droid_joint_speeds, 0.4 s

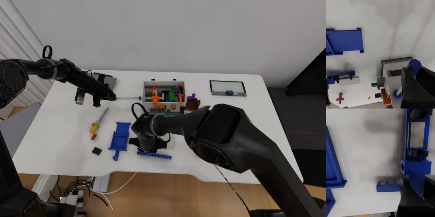R joints 57 143 -92 -2 42 62, 238 63 30, -1 0 -100, -11 -99 0, 20. L joints 5 128 -81 -42 45 -58, 440 237 118, 15 -47 -87, 99 4 15, 14. Camera 22 -2 684, 54 2 -84, 3 -100 0

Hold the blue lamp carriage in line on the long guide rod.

[-0.05, -0.34, 0.06, -0.03, 0.26, -0.07, 1.00, 0.00, 0.00, 0.00, 0.00, 0.00, 0.00, 1.00]
